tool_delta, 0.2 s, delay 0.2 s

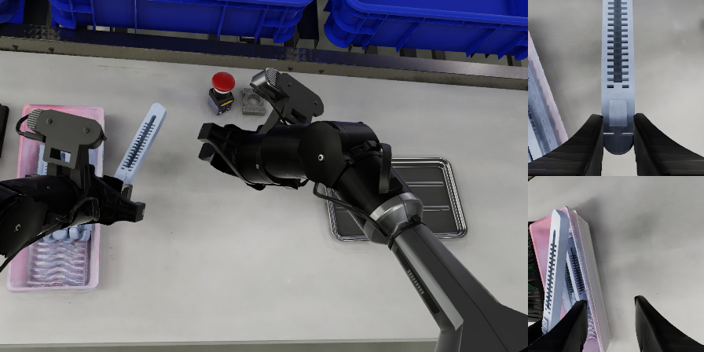R 63 669 363, -49 79 38, 82 56 -9, 30. L -62 706 324, 40 77 50, 91 -27 -31, 21. Camera 875, 16 88 45, 98 -18 0

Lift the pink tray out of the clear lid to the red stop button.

R511496539476504474501 L469444511533507491479
